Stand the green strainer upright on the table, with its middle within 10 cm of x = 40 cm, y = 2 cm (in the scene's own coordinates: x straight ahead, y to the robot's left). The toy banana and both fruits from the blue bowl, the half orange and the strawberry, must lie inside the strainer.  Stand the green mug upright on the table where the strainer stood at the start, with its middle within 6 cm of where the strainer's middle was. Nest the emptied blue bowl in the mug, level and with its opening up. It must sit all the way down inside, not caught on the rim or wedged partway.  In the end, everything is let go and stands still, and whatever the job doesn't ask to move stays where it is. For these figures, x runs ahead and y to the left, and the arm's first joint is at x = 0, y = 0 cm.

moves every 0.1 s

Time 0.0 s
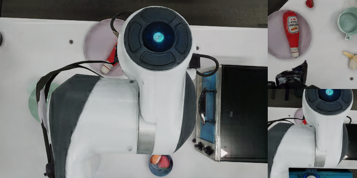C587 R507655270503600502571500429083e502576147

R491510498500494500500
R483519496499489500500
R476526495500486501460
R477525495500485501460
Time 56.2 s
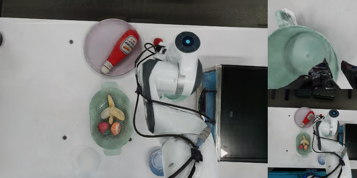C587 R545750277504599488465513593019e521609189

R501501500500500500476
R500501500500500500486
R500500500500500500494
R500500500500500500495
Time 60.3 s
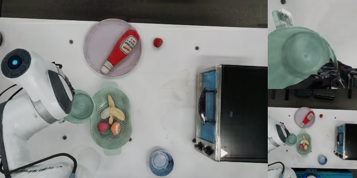C587 R443717257504599489465512593005e490589171

R467500494
R467500494
R468502494
R468505495
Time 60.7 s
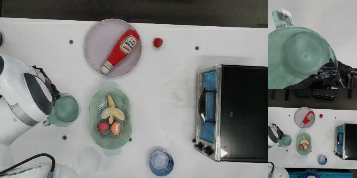C587 R430718254504599488465512593005e486591173

R471513495
R473519496
R480526498
R485530499
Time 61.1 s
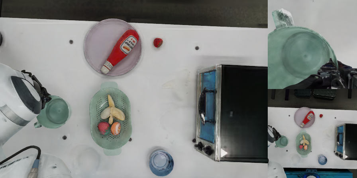C587 R420726252505599488465513593005e482596177

R493530501
R497526502
R498520502
R498511501
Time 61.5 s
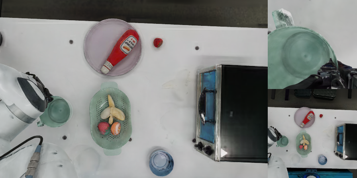C587 R418736251505599488465513593005e480600181

R498509501
R499509502
R499511502
R499510502
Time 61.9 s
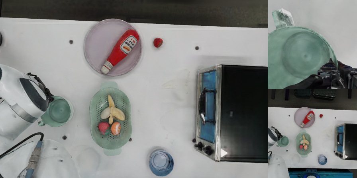C587 R418740251505599488465513593005e479602183

R499507501
R499507501
R499508501
R499507502
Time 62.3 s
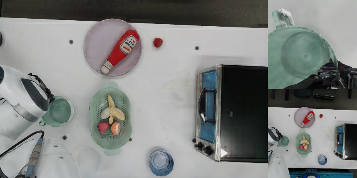C587 R418743251505599488465513593005e479603184

R499504502
R499502501
R500500501
hold
R500505502
R500509502
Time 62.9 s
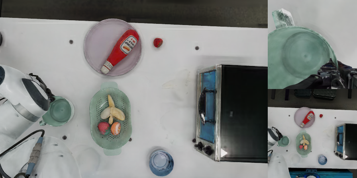C587 R418744251505599488465513593005e479604184

R500512502
R499510502
R499507502
R499507502
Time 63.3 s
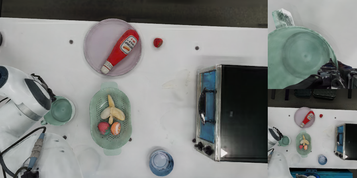C587 R418748252505599488465513593005e478606186

R500508502
R500506502
R499502501
hold
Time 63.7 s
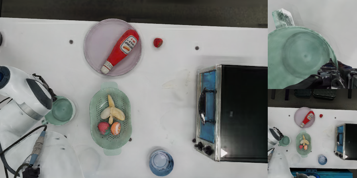C587 R418750252504599488465513593005e478607186

R500499501500500500520
R501499501500500500520
R501499501500500500520
R500499500500500500517
